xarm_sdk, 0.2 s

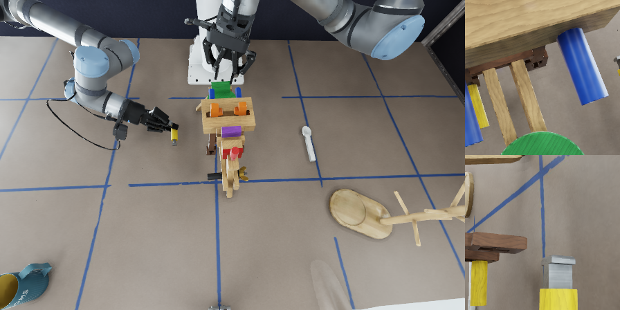R 406 -159 76, 18 87 -46, -5 -46 -89, 22. L 371 27 285, 12 -17 -98, -27 -95 14, 42. Camera 807 5 703, -41 7 -91, 6 100 5
right.set_servo_cartesian([405.7, -159.1, 75.6, -117.1, -2.3, -10.2])
right.set_gripper_position(217)
left.set_servo_cartesian([371.3, 26.8, 284.8, 172.0, -9.0, -14.8])
left.set_gripper_position(405)

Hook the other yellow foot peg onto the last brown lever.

right.set_servo_cartesian([407.1, -135.0, 76.0, -117.2, -2.4, -10.3])
right.set_gripper_position(0)
left.set_servo_cartesian([371.5, 26.9, 284.8, 172.0, -9.0, -14.8])
